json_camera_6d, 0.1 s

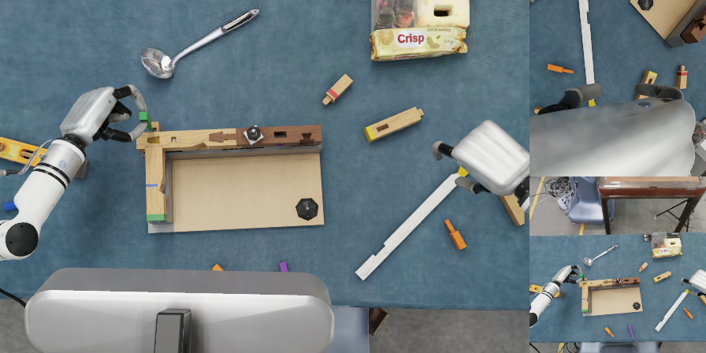R 311 -13 936, -28 16 94, -66 -74 -7, 43, tips 3 94 124, -9 131 148, -17 78 93, -35 75 87, -51 83 81. L -214 -103 1000, 86 4 51, -5 -99 15, 13, tips -3 92 114, 19 109 147, 18 81 75, 34 84 73, 51 87 68. Camera 1136, 0 -15 -99
{"right": {"position": [0.311, -0.013, 0.936], "rotation": [-0.691, 0.647, -0.321, -0.664, -0.744, -0.070], "gripper": 0.043, "thumb": [0.003, 0.094, 0.124], "index": [-0.009, 0.131, 0.148], "middle": [-0.017, 0.078, 0.093], "ring": [-0.035, 0.075, 0.087], "little": [-0.051, 0.083, 0.081]}, "left": {"position": [-0.214, -0.103, 1.000], "rotation": [-0.511, 0.156, 0.845, -0.049, -0.987, 0.152], "gripper": 0.013, "thumb": [-0.003, 0.092, 0.114], "index": [0.019, 0.109, 0.147], "middle": [0.018, 0.081, 0.075], "ring": [0.034, 0.084, 0.073], "little": [0.051, 0.087, 0.068]}}

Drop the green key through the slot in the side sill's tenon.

{"right": {"position": [0.311, -0.013, 0.936], "rotation": [-0.691, 0.648, -0.319, -0.665, -0.744, -0.069], "gripper": 0.042, "thumb": [0.003, 0.094, 0.124], "index": [-0.009, 0.132, 0.148], "middle": [-0.017, 0.078, 0.093], "ring": [-0.035, 0.075, 0.087], "little": [-0.051, 0.083, 0.081]}, "left": {"position": [-0.212, -0.105, 1.002], "rotation": [-0.502, 0.163, 0.849, -0.057, -0.986, 0.155], "gripper": 0.000, "thumb": [-0.003, 0.092, 0.114], "index": [0.019, 0.109, 0.147], "middle": [0.018, 0.080, 0.075], "ring": [0.034, 0.084, 0.073], "little": [0.051, 0.087, 0.068]}}
